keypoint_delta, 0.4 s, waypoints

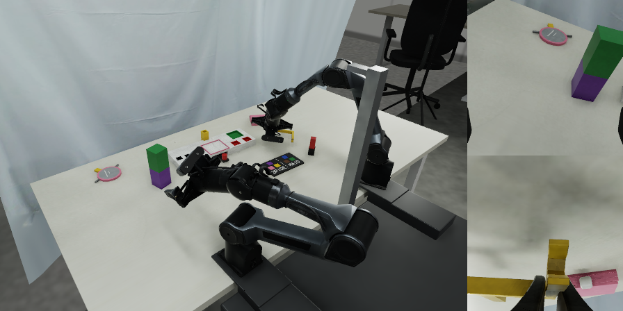R 154 673 1236, 4 74 68, -98 -11 17, 8. L -138 540 716, -73 40 56, 51 -23 83, 100. Camera 722, 0 54 84, 100 0 0

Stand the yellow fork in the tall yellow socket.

R467407484460506496492488510 L426435553467484485599601517
